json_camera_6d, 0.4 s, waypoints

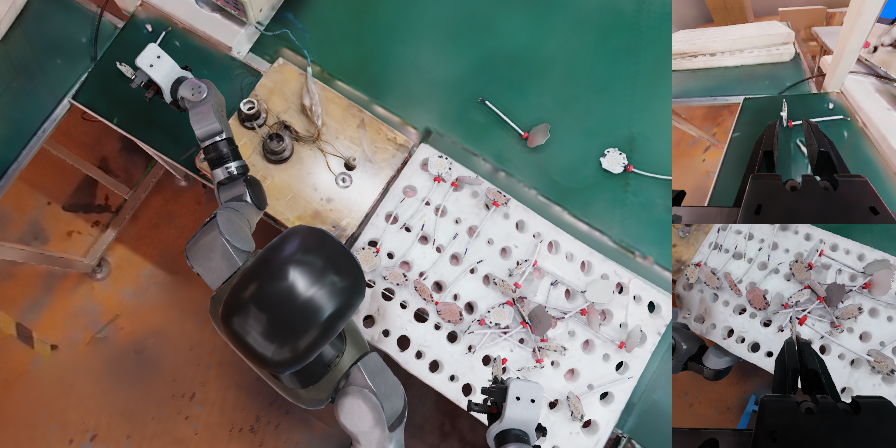R 255 249 820, 10 -49 86, 99 15 -2, 2. L -360 -289 974, -78 -43 46, 56 -81 18, 25. Camera 987, 0 -17 -98
{"right": {"position": [0.255, 0.249, 0.820], "rotation": [0.122, -0.855, -0.503, 0.988, 0.155, -0.024], "gripper": 0.002}, "left": {"position": [-0.360, -0.289, 0.974], "rotation": [-0.290, -0.399, -0.870, 0.560, -0.808, 0.184], "gripper": 0.025}}

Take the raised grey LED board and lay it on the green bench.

{"right": {"position": [0.253, 0.248, 0.816], "rotation": [0.121, -0.846, -0.519, 0.988, 0.154, -0.019], "gripper": 0.000}, "left": {"position": [-0.343, -0.307, 0.934], "rotation": [-0.040, -0.343, -0.938, 0.674, -0.702, 0.228], "gripper": 0.026}}
